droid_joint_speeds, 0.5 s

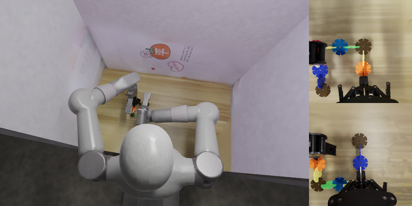R joints 67 6 -105 -93 137 -13 -78, 355 55 49, 36 -3 -93, -9 -100 0, 1. L joints -87 16 126 -61 6 -53 -52, 415 139 47, -24 2 -97, 9 100 0, 1. Camera 18 -10 1261, 32 1 -95, 3 -100 0

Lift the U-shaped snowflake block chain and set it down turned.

[0.21, 0.44, -0.11, -0.22, -0.09, 0.66, 0.43, 1.00, -0.03, -0.05, -0.01, -0.02, -0.53, 0.50, -0.24, 1.00]
